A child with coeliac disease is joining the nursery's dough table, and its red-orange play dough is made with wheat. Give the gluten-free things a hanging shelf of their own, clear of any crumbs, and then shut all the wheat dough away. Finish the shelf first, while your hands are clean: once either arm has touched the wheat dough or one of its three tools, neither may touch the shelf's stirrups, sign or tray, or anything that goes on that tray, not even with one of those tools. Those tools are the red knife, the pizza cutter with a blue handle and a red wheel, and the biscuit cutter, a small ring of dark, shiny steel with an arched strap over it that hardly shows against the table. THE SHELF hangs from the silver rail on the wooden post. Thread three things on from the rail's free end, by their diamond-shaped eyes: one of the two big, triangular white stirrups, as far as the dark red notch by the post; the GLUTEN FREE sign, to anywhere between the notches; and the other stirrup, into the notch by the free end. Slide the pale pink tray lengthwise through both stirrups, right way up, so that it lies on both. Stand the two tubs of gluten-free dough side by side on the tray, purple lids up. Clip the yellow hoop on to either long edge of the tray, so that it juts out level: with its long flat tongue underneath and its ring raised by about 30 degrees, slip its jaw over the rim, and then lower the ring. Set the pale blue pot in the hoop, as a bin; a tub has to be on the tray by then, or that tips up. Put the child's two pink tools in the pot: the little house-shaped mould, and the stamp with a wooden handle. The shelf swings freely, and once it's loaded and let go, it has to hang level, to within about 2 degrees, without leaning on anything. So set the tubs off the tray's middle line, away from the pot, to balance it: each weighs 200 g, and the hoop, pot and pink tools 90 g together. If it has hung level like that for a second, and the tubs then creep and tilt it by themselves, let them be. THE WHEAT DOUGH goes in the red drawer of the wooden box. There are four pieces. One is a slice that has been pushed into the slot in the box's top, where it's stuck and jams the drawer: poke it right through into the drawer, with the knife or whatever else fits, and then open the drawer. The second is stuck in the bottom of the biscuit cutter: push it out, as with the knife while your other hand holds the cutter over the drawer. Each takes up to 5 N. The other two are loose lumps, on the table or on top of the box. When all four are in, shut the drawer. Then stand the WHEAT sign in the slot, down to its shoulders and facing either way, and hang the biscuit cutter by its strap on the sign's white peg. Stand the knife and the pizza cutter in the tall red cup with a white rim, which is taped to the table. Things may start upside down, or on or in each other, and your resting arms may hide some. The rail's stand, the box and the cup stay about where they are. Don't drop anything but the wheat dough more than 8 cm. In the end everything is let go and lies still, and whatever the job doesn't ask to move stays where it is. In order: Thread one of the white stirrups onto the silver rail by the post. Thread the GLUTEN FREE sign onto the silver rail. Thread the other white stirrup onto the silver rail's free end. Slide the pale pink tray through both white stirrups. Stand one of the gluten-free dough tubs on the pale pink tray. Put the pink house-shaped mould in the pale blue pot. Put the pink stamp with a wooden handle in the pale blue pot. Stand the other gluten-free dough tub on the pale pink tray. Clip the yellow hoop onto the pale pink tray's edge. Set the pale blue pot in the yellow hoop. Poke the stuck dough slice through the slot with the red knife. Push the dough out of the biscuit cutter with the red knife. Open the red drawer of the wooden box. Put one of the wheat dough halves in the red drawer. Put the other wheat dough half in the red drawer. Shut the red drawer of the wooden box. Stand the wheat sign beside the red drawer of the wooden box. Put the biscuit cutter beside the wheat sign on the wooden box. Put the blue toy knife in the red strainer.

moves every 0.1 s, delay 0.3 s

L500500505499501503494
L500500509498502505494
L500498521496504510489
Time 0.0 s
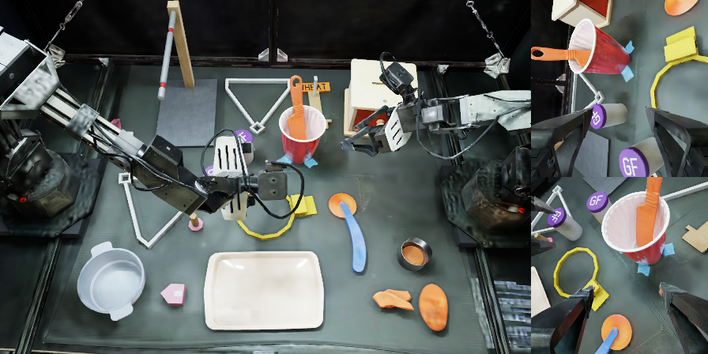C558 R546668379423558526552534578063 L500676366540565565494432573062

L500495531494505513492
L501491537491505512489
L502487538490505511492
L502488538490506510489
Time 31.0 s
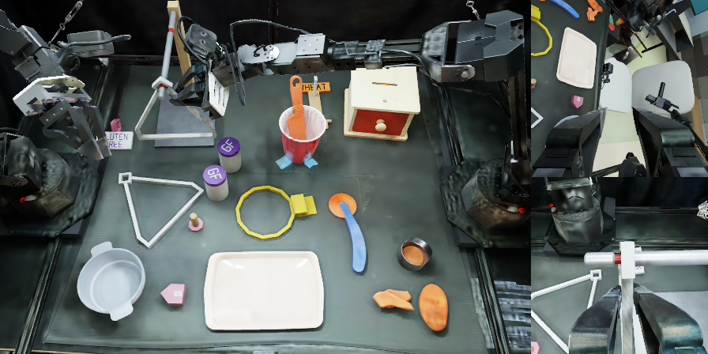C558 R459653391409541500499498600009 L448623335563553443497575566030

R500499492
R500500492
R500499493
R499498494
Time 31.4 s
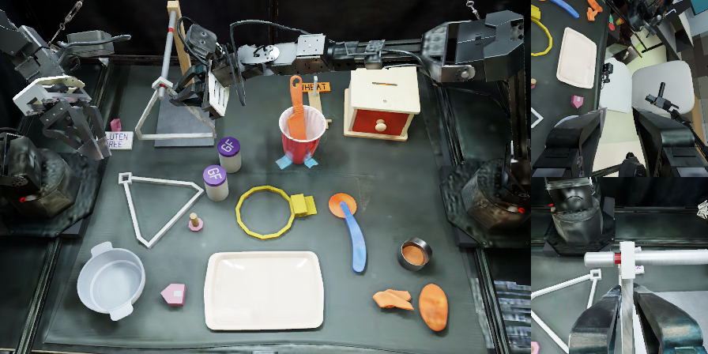C558 R459654390409542501500498600009 L448623335563553443497575566030

R499497495
R499497496
R499497496
R499497496
R499497496
R499497496
R500498497
R500498497
R499498498
R500498499
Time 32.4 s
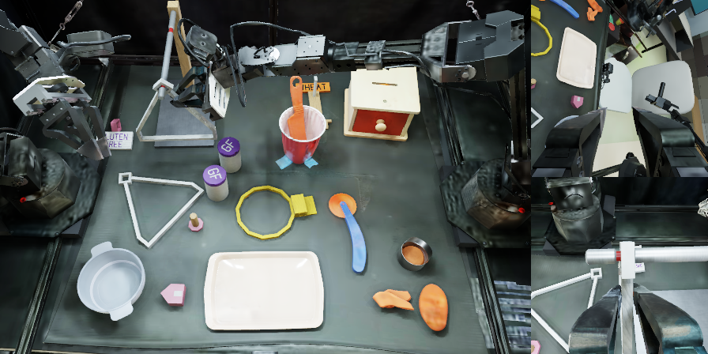C558 R459654390409542500500498600009 L448623335563553443497575566030

hold
R500498500
hold
hold
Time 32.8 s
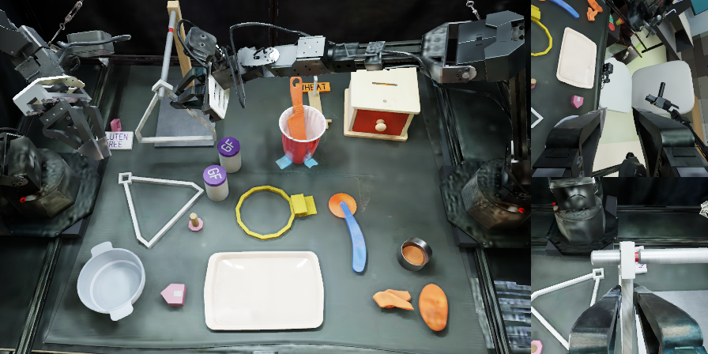C558 R459654389409542500499498600009 L448623335563553443497575566030

hold
R500501503
R500500505
R501500508
R501498511500501501493
R501498512
R501498514
R501498516
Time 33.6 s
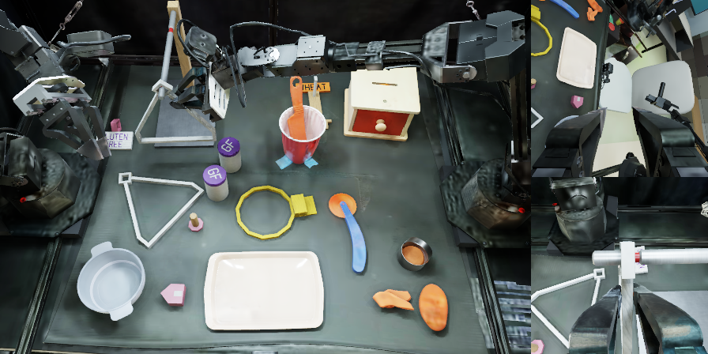C558 R459653389409541499498498600009 L448623335563553443497575566030

R500498514
R500499512
R500499512
R499499511
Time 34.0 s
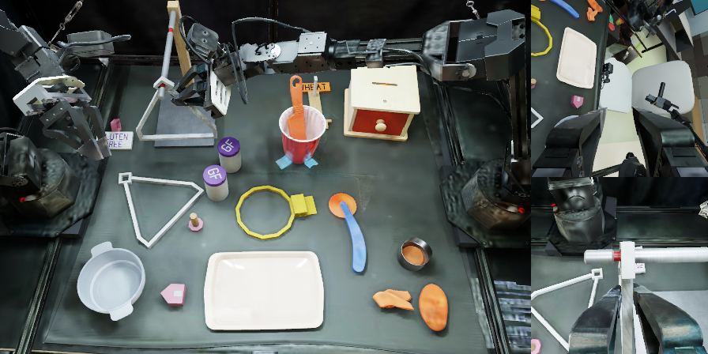C558 R460653391409541499498499600009 L448623335563553443497575566030

R499499511
R499499511
R499500508
R499501507
R499501506
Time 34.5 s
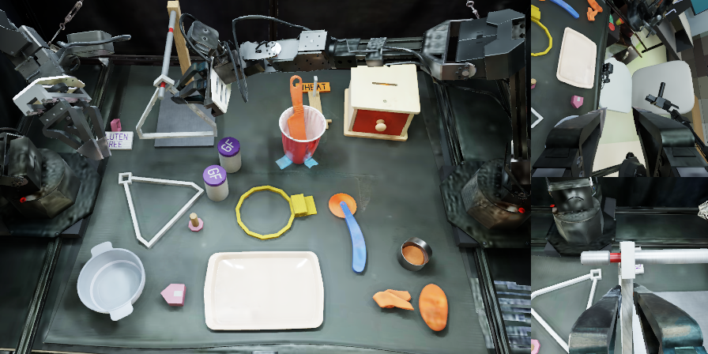C558 R460653392409541499498498600009 L448623335563553443497575566030

R500501505
R501502504
hold
hold
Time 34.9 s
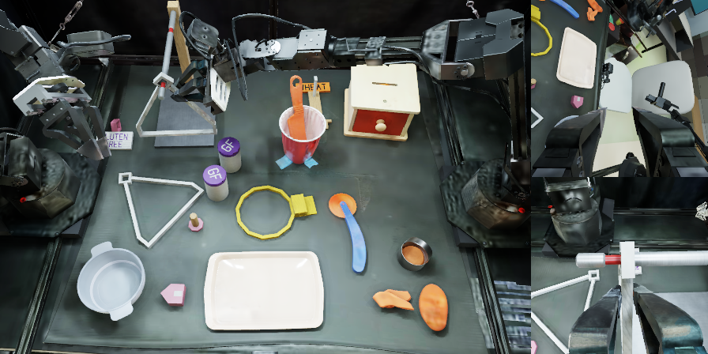C558 R459652393409541500499498600009 L448623335563553443497575566030

hold
hold
hold
hold
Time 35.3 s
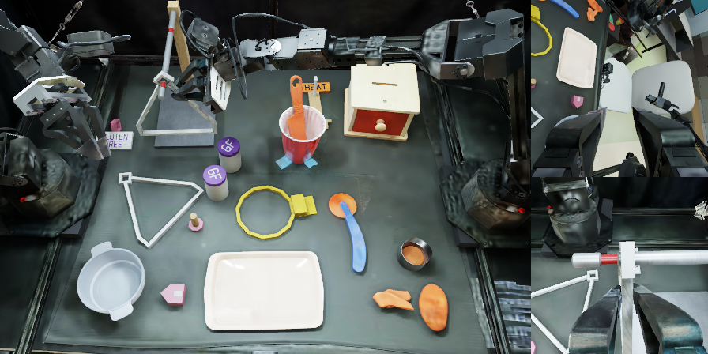C558 R459652393409541500499498600009 L448623335563553443497575566030

R500502501501501500493
R500502504
R499503511500501501493
R499503517
R499502525
R497501527500500500493
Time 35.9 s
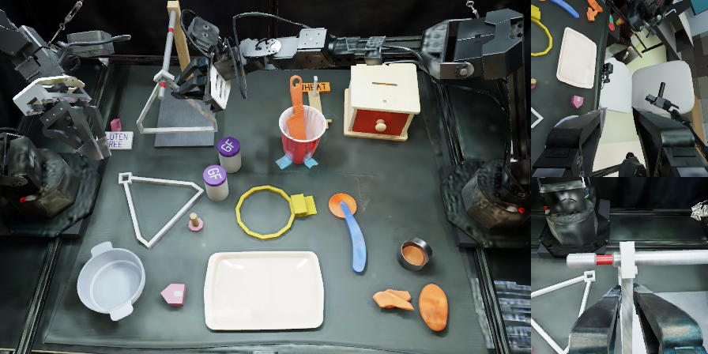C558 R459653397408540502501497600009 L448623335563553443497575566030

R497501530
R497502530
R497501529
R497501527
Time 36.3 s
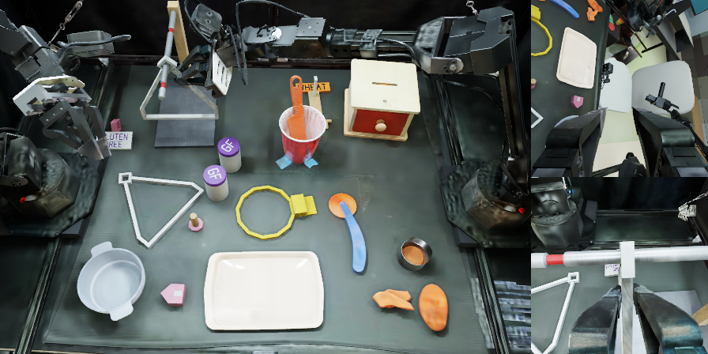C558 R459653408408539504503497600009 L448623335563553443497575566030

R498501517
R498502512
R498502512
R498501513
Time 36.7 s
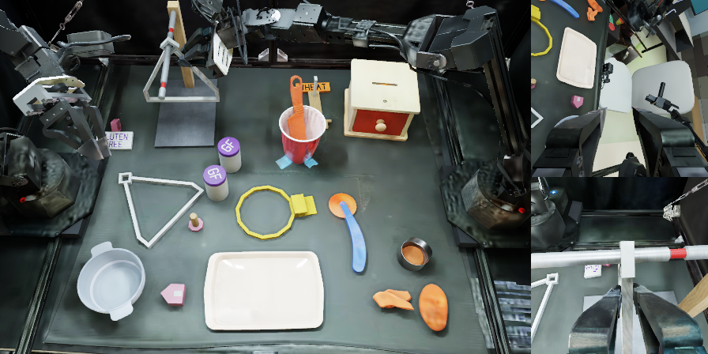C558 R459653419408539504503497600009 L448623335563553443497575566030

R498501509
R498501506
R498502505
R498501504
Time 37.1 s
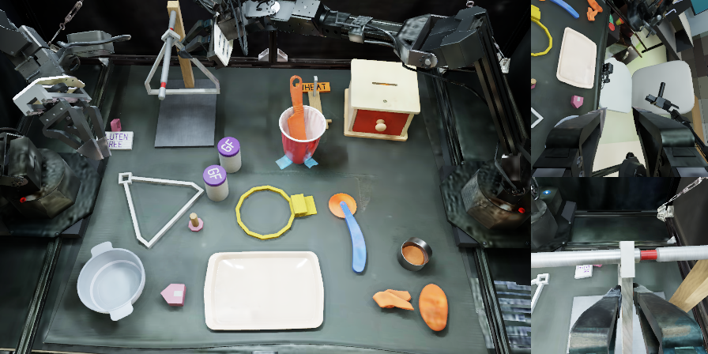C558 R459653424408539504503497600009 L448623335563553443497575566030

R498501504
R499501503
R498500500
R498502498
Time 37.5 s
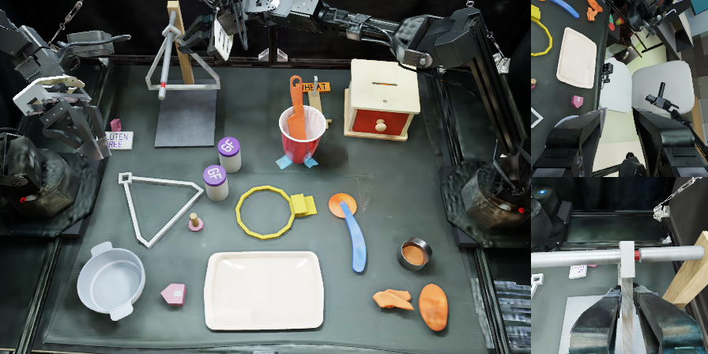C558 R459653428408540504503497600009 L448623335563553443497575566030

R498503497
R499504498
R499503498
R499503498
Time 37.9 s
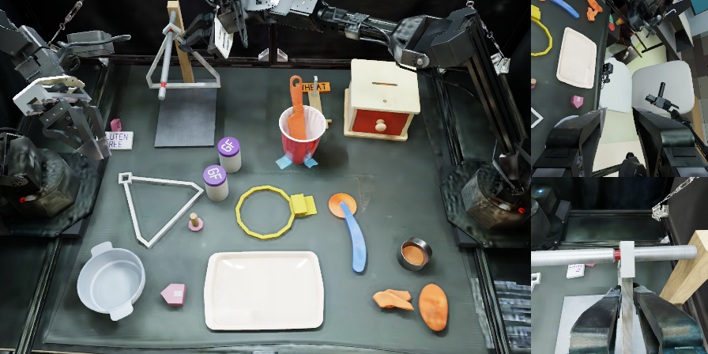C558 R459653429408539503502497600009 L448623335563553443497575566030

R499502498
R499502498
R499503498
R499502498
R499503498
R500502498
R500502498
R500502498
R500502499
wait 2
R500500499 L499504505501498502500
R500500498 L498507510502495503500
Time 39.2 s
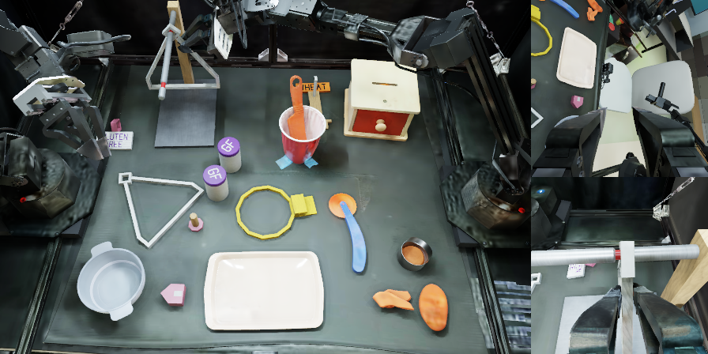C558 R458654428408539503502498600009 L448623335563553443497575566030

R500500497501499500515 L495516520503490507500
R500500496500499500515 L493524528504485510500
R500500497500500500511 L494518522503489507500
R500498497 L493519522504489508500
R499499497 L492523527504486510500
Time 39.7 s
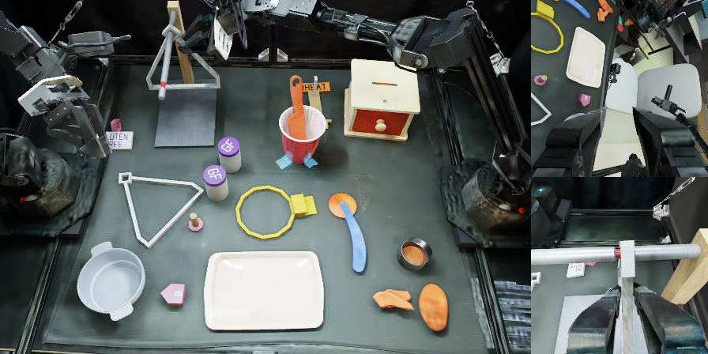C558 R458654428408540503502497600021 L446629341564560452484572568030

R499497496 L493518522504488508500
R500497497 L492519525504487509500
R501497497 L490523528504485511500
R501495498 L492519523503487508500
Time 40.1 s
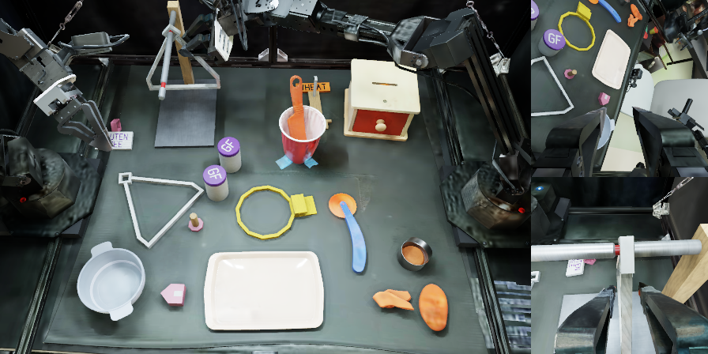C558 R459655428408540503502497600022 L445634348563568462469567568030

R505492499 L491520524503487509500
R510488499 L489523528504486510500
R509486499 L491519524503488508500
R513482501 L490520525503487509500
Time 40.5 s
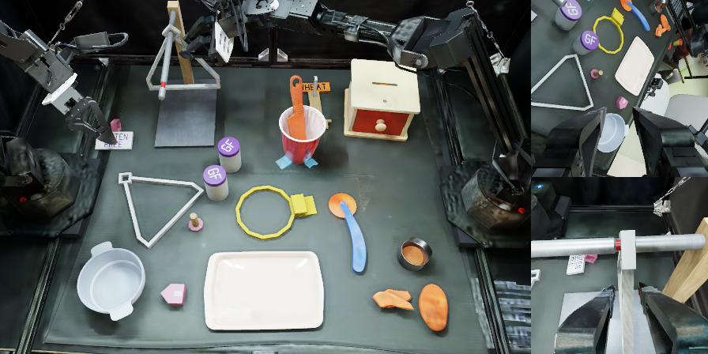C558 R459657428409541502502498600022 L442641356560575474453560565030

R518482502 L488523528503484511500
R516482502 L490519524503487509500
R513484502 L489520525503487509500
R511486500 L486523529503485511500
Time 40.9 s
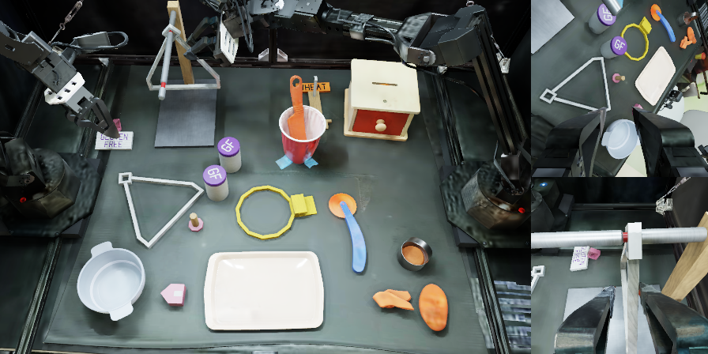C558 R463655427409541502501498600022 L439648364554583486437551559030

R508488499 L488519525503487509500
R505488501 L487520525503487509500
R503490501 L485522529504485510500
R503491501 L486519525503487509500
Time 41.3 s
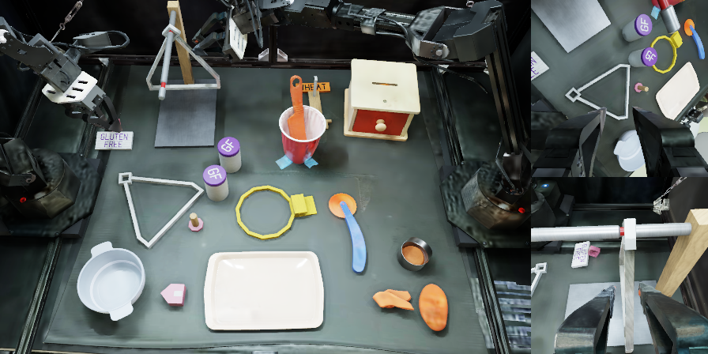C558 R467653427409541502502498600022 L436654372546588497424542550030

R502492501 L485520526503487509500
R502491502 L483522528503485510500
R501493501 L485519524503486509500
R501495500 L484520525504487510500
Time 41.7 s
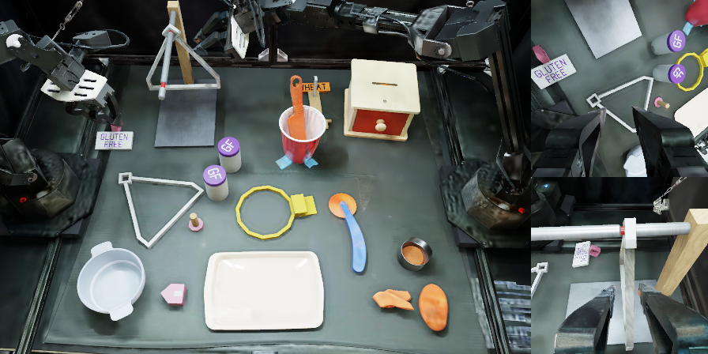C558 R467652427408540502502498600022 L431662382536593507413530538030

R500497500 L482523528504486511500
L483520525503487509500
L482521525504487509500
L482522525504487509500
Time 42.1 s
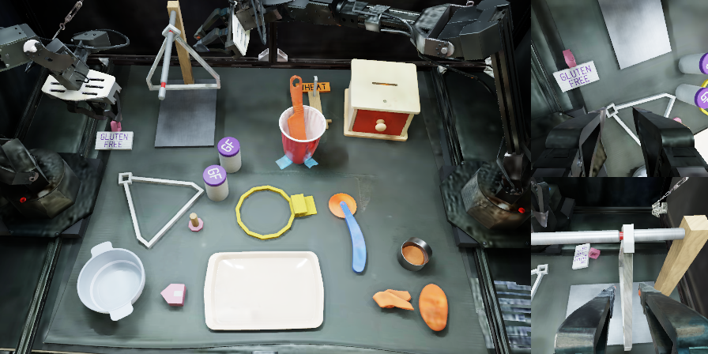C558 R467650427408540503502497600022 L428668389525596515406520526030

L483521523503488508500
L486514517503491506500
L488512513502493505500
L489512512502494504500
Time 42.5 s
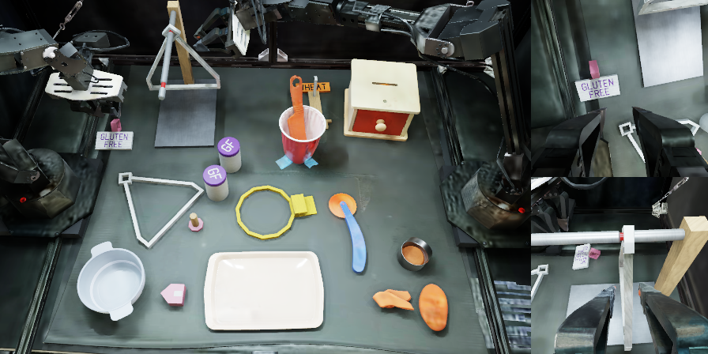C558 R467650427408540503502497600022 L423675397513597520401510513030

L490512511502494504500
L491509509502494503500
L492507508502495503500
L491507507501496503500
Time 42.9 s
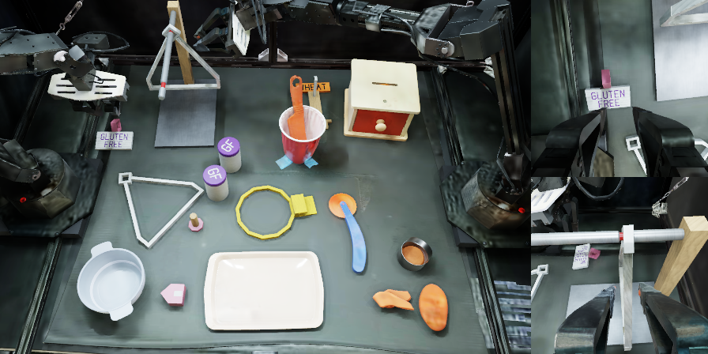C558 R468650427408540503502497600022 L421679401507597523400506506030

L491507507501496503500
L493505505501496502500
L494504504501497502500
L494505504501497502500
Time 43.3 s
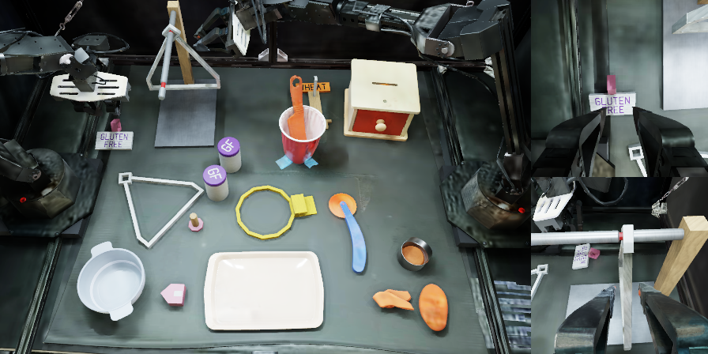C558 R468650427408540503502497600022 L419682403503597523400503503030

L494504504502497502500
L494502503
L495500502
L496500501
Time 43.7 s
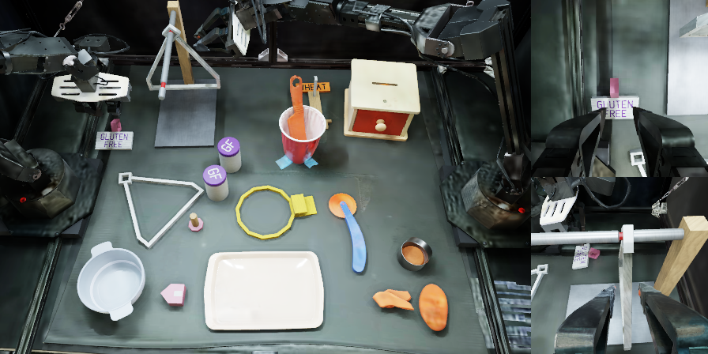C558 R468650427408540503502497600022 L419683404501597524400501500030

L496500501
L496500501
L497500501
L498499501
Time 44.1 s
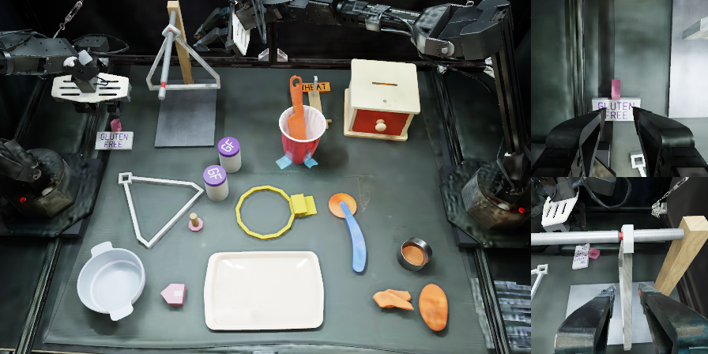C558 R468650427408540503502497600022 L418683404501597525400501500030

hold
hold
hold
hold
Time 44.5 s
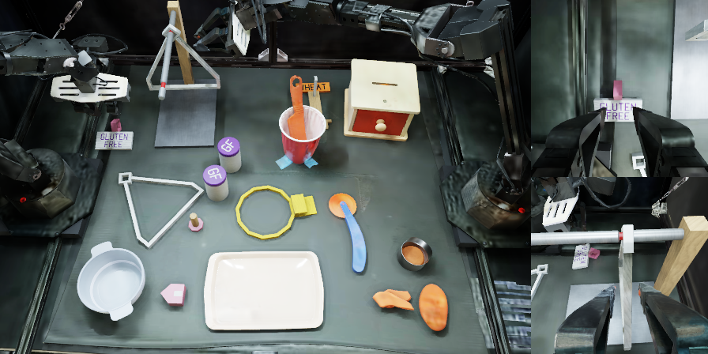C558 R468650427408540503502497600022 L418683405500597525400500499030

hold
L500505501
L500510503
L500517504
L500519504
L500518503
L501514503
L500512502
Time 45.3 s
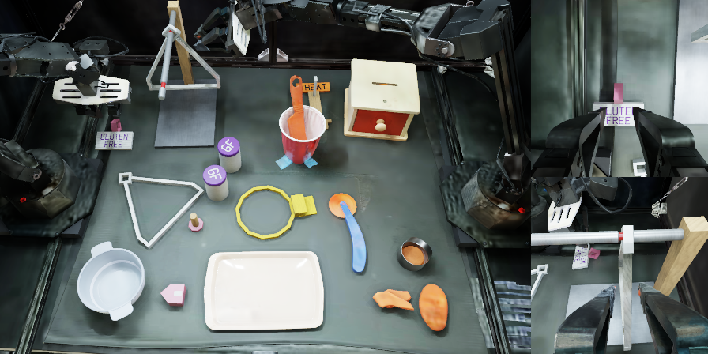C558 R468650427408540503502497600022 L418688406500597525400500499030

L500511502
L500510501
L499510501500500500500
L500507501
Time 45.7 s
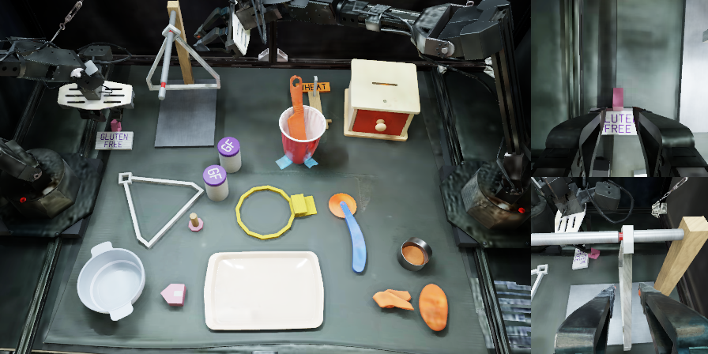C558 R468650427408540503502497600022 L418692407500597526400500499030

L500506501
L500506500
L500505500
L500503499
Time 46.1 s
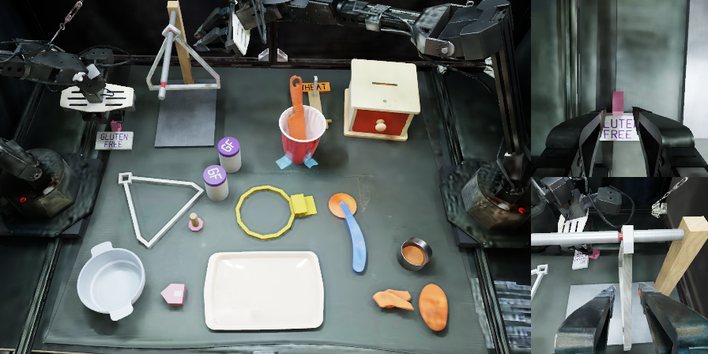C558 R468650427408540503502497600022 L418694408500597526400501499030

L499502499
hold
hold
hold
